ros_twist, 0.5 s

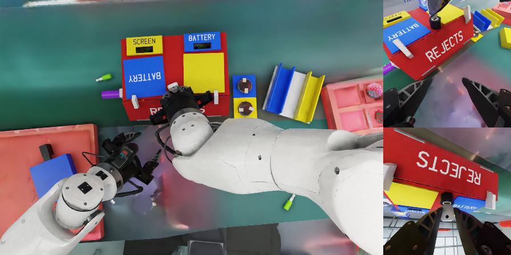R 464 81 154, 61 26 -75, -39 92 0, 25. L 327 158 91, 47 -40 -79, -64 -77 0, 67. Camera 301 -1 868, 9 5 -99, 0 -100 -5

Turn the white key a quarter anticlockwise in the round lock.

right_twist: {linear: {x: 0.004, y: -0.005, z: 0.000}, angular: {x: 0.01, y: -0.01, z: 0.73}}
right_gripper: {position: 0.011}
left_twist: {linear: {x: 0.000, y: 0.000, z: 0.000}, angular: {x: 0.00, y: 0.00, z: 0.00}}
left_gripper: {position: 0.068}
